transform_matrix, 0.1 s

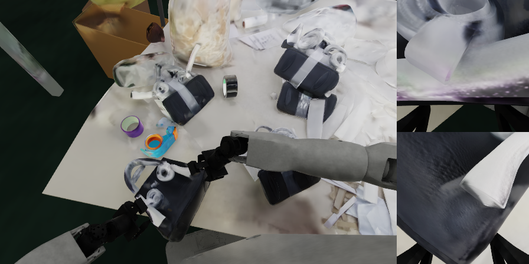R 367 -33 103, -3 46 -89, 99 11 2, 57. L 290 219 59, 25 -52 -82, -91 -42 -1, 67. Base. Head -15 63. Camera 175 42 840, 44 -12 -89, -27 -96 0
right matrix: -0.107 0.994 -0.034 0.367 0.883 0.111 0.457 -0.033 0.458 0.019 -0.889 0.103; gripper: 0.057
left matrix: 0.344 -0.905 0.249 0.290 -0.742 -0.425 -0.519 0.219 0.576 -0.006 -0.818 0.059; gripper: 0.067
base: 0.000 0.000 0.000
head: -0.264 1.093

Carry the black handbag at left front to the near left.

right matrix: -0.127 0.990 -0.064 0.353 0.862 0.141 0.488 -0.017 0.492 0.007 -0.871 0.101; gripper: 0.056
left matrix: 0.324 -0.911 0.254 0.293 -0.718 -0.412 -0.561 0.200 0.616 -0.001 -0.788 0.066; gripper: 0.068
base: 0.000 0.000 0.001
